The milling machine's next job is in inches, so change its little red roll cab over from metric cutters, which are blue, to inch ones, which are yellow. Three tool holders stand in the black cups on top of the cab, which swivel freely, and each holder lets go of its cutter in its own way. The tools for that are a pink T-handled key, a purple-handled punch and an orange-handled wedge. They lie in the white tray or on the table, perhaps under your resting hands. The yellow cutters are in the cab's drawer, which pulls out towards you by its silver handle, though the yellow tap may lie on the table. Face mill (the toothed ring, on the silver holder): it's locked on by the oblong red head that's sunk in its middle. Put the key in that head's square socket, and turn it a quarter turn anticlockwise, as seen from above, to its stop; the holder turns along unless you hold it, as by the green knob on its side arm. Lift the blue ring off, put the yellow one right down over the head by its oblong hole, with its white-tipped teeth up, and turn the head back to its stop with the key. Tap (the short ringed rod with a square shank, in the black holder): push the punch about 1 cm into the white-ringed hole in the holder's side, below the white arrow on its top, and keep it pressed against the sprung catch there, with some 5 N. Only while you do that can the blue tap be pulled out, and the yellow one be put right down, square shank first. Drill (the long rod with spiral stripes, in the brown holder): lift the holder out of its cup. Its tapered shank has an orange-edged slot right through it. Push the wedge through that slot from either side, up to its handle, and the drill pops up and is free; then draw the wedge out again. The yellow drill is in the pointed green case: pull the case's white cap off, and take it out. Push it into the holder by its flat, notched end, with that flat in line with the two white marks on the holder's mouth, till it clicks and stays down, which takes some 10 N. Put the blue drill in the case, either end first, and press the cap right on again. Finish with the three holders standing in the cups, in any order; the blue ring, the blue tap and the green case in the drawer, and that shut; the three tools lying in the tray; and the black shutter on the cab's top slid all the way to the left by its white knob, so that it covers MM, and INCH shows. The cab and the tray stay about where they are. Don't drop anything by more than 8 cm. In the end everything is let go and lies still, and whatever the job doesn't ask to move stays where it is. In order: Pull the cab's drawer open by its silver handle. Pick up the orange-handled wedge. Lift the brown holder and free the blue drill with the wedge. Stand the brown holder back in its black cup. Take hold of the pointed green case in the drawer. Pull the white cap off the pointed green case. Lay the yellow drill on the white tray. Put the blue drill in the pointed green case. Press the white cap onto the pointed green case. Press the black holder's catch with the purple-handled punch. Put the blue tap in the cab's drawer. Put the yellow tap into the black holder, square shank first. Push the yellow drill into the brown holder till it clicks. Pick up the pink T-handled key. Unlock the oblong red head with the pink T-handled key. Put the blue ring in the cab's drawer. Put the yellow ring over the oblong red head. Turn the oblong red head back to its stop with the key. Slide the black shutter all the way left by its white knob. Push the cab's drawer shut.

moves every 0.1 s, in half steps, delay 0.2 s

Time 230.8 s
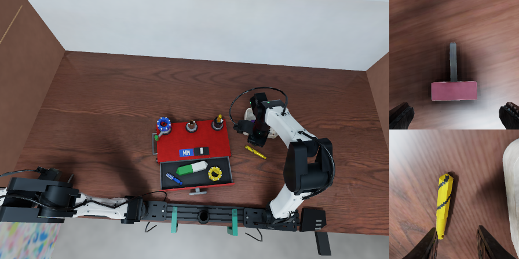C568 R569724325511599489545505589031 L371728280514590541595499469064

R485498491506516498500
R484496495506510502500
R482498497504508504500
R482496497504506504500
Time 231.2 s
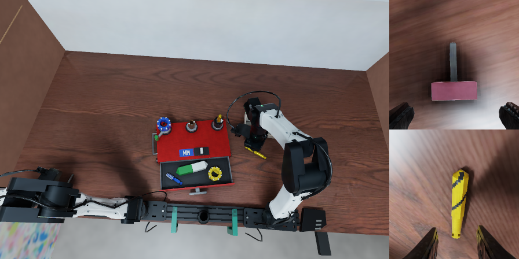C568 R570726322517598487552503585031 L371728280514590541595499469064

R482498503506506506500
R480502507507504508500
R482502507505504508500
R482500503503504508500
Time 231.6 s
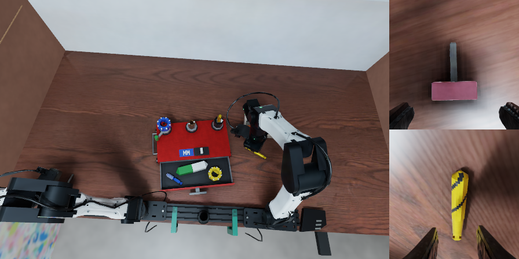C568 R570727323518598488553501585031 L371728280514590541595499469064

R482498501503504508500
R482498501503504508500
R482496499503504508500
R482496499503504508500
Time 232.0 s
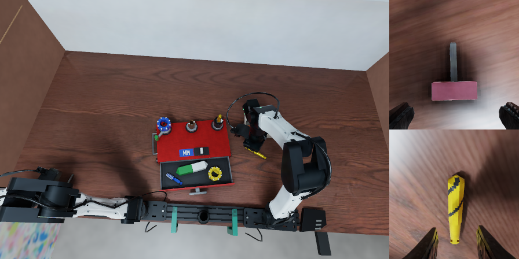C568 R570728323517598489553500585031 L371728280514590541595499469064

R482496499503504508500
R484494501502502506500
R486494501502500506500
R488494501502500506500
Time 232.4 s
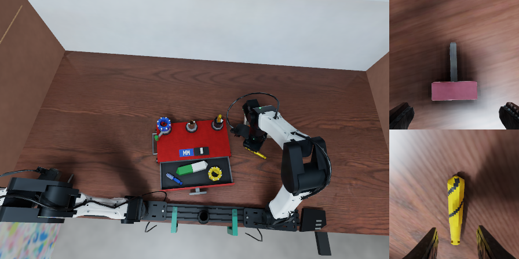C568 R570728323517598489554500584032 L371728280514590541595499469064

R492494501
R494494502
R496494502
R498492502
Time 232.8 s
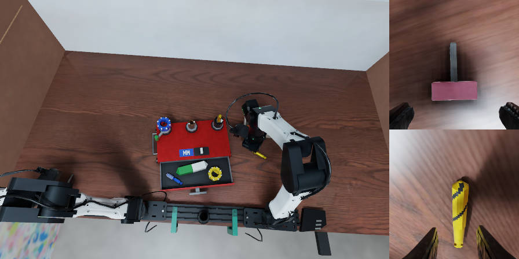C568 R568728323515598488555501584032 L371728280514590541595499469064

R500494502
R500496502
hold
hold
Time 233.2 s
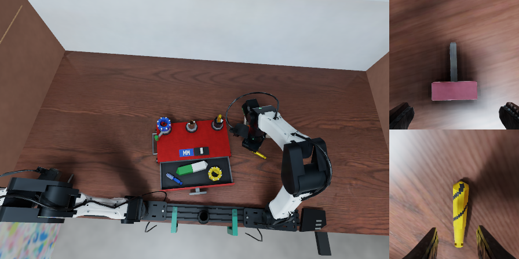C568 R568727323515598490555501584032 L371728280514590541595499469064

hold
R502508498 L503508508502498498500
R502516498 L507516514502496496500
R504528496500500498500 L509530515502496496500
R504536498 L515542515504496494500
R504538496498500496500 L523552513503496490500
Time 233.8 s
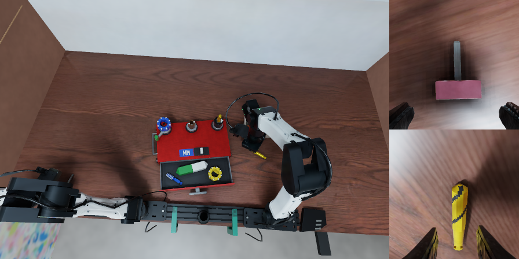C568 R568729323514599492555499584032 L369728280511590541595503470064

R504540496 L529556512503496488500
R506538494494500496500 L529552510501498486500
R506534494494500494500 L531546510501498484500
R508526493494500494500 L529538510501498484500
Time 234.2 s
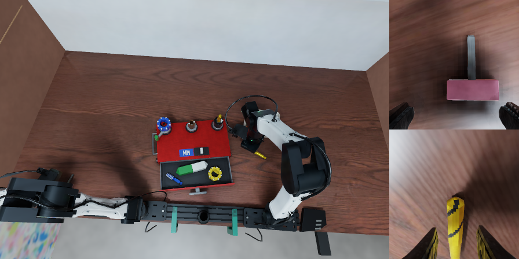C568 R567732325514599495554497584032 L368732281507590542595506470064

R507522491494500494500 L529534510501498486500
R507520491494500494500 L531532510501498486500
R507520491494500494500 L531530510501498484500
R507518491494500496500 L533530510501498484500
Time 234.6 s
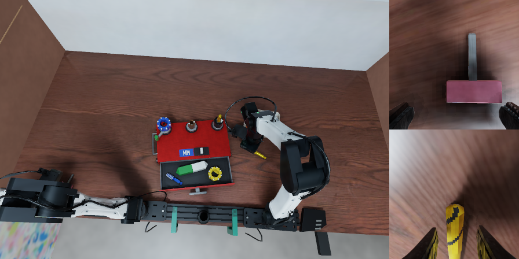C568 R567733325514599495554497584032 L367733281507590542595506471064

R507518491492500497500 L531530510501498484500
R508516493494500496469 L527524508501500488460
R506510496496502496469 L516514507501500492460
R506502500500500498488 L506504506502500498460
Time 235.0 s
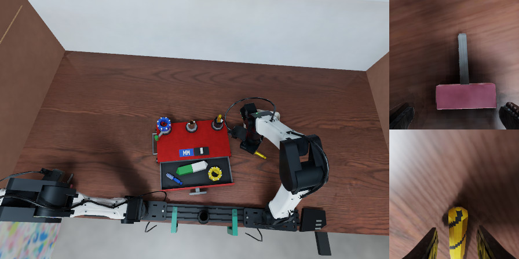C568 R567735324514599492554499584013 L370736281512590542596501472046

R504502500500500498488 L506504504500500498460
R504502500500500498488 L504504502500502498460
R502494506502500500490 L498496500498502502490
R501486512504500500490 L490486499498502504490
